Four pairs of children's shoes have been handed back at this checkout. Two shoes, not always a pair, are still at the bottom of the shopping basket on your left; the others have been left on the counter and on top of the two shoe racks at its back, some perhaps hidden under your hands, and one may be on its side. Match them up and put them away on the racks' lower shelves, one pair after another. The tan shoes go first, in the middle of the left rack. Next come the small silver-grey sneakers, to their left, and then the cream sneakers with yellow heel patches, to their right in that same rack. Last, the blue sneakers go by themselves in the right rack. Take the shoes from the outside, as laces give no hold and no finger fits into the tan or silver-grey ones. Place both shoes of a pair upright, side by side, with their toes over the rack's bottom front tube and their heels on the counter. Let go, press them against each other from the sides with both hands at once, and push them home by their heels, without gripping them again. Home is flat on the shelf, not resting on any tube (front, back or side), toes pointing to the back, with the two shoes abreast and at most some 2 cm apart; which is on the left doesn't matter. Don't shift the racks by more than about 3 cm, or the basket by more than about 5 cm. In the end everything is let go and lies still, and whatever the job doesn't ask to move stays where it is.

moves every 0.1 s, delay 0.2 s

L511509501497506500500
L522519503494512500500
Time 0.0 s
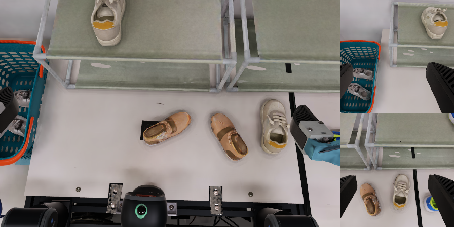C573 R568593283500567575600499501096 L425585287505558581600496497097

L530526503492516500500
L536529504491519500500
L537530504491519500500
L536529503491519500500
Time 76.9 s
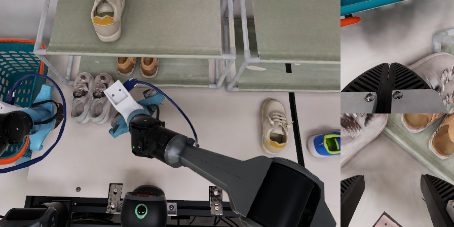C573 R476662309474581553578485561082 L423661302499590543529459587000

R549488493496509496500 L503495481499521512500
R548488493496509496500 L503496483499521511500
R548488492496509497500 L503497485499521511500
R549489492496509497500 L503497486499522511500
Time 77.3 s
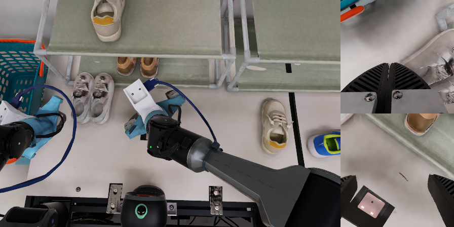C573 R490659306482584551582484555096 L425659295498591542553465577000

R549490491496509497500 L503498487500522511500
R549491491495509498500 L504499488500522511500
R548491490495509498500 L504500490500521511500
R548491490495510498500 L504500492501521511500
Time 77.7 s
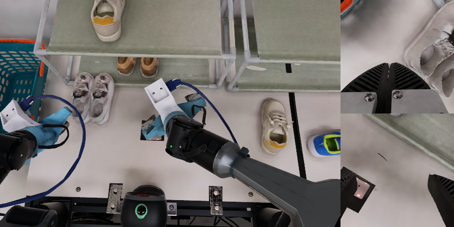C573 R503656303488587548586485549096 L427659291499591542573472562000

R548492489495510499500 L504501493501521511500
R548493488495510499500 L505502494501521511500
R548493487495510500500 L506503497502521510500
R547493487495510500500 L506503499503521510500
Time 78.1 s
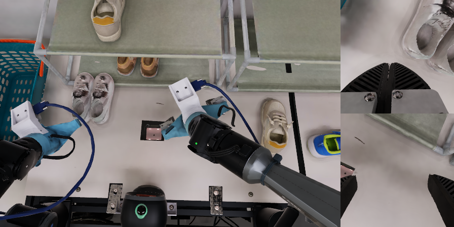C573 R516653300492589544590487541096 L430660288499591542588481542000

R547493486496510501500 L508505501504522509500
R547493486496511501500 L510506504504522509500
R546494485496511501500 L512508505504522508500
R546494485496512502500 L514511505503522508500
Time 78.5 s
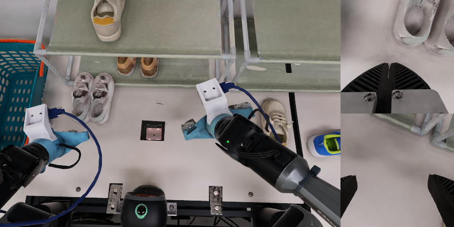C573 R530650296495591541594491532096 L432663286500590543597490520000

R545494484497512503500 L510508503502516505500
R545494483497512503500 L505504503502509503500
R544494483498513503500 L501500503502504501500
R544494483498513503500 L500500502
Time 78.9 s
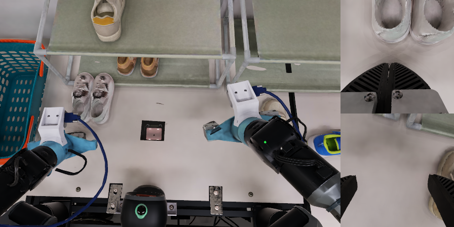C573 R543648292497592539598495520096 L436666286503589545600497499000

R543494483499513503500
R542493482500513503500
R528496486500509502500
R525497486500508501500
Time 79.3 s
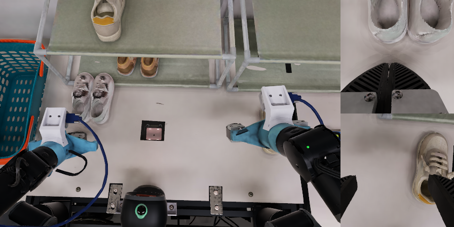C573 R556645288498592539600499506096 L436666286504589546600497497000

R525498486500509501500
R526497486501509500500
R518499488500506500500
R514500489500505500500
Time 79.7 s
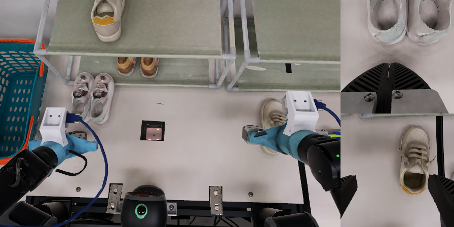C573 R565643285501591541600501496096 L436666287504589546600497496000

R513500490500505500500
R513500489500505500500
R512500490500505500500
R511500490499504500500
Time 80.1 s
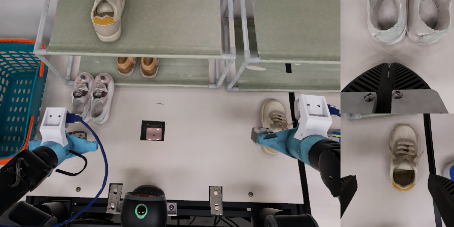C573 R569642283503591542600501490096 L436666287504589546600497496000

R510501490499504500500
R509500490500504500500
R508500491500504500500
R506501492500503501500
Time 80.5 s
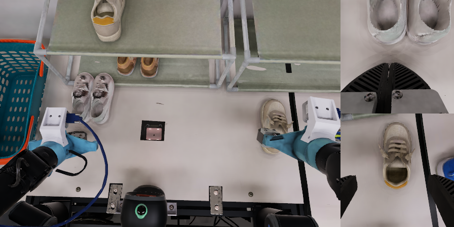C573 R572642282505591542599501487096 L436666287504589546600497496000

R504502493
R502502494
R501502495
R501502495
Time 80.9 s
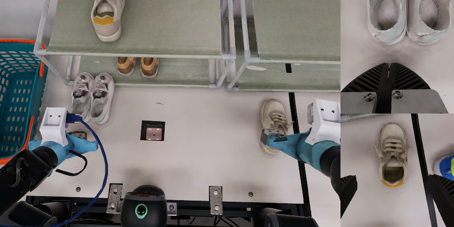C573 R574642281505590542599501485096 L436666287504589546600497496000

R501502495
R501501496
R501501497
R501501498
